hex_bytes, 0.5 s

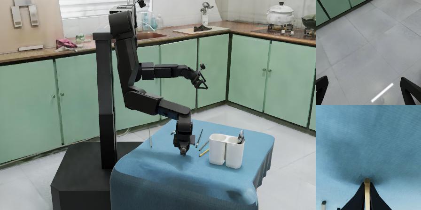R 128 843 1626, 3 97 25, -99 -1 12, 6. L 305 696 2300, 82 56 10, 2 15 -99, 99. Base. Camera 856, 0 34 94, 100 0 0

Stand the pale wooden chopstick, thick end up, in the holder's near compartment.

73B7F173980077F856FFF80080080080080080002E800800800
